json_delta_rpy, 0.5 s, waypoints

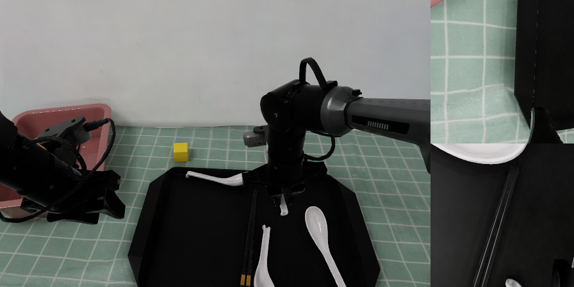R 387 -94 57, 6 -8 -99, 10 -99 9, 12. L 293 197 147, 22 -37 -90, -4 -93 37, 39. Camera 8 30 529, 75 0 -66, -1 -100 -1

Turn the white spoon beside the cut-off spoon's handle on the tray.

{"right": {"position": {"x": -61.9, "y": -3.7, "z": -18.8}, "rotation": {"roll": 2.3, "pitch": 12.7, "yaw": -4.9}, "grip": 0.00}, "left": {"position": {"x": 0.1, "y": 0.1, "z": 0.0}, "rotation": {"roll": 0.0, "pitch": -0.1, "yaw": -0.1}}}
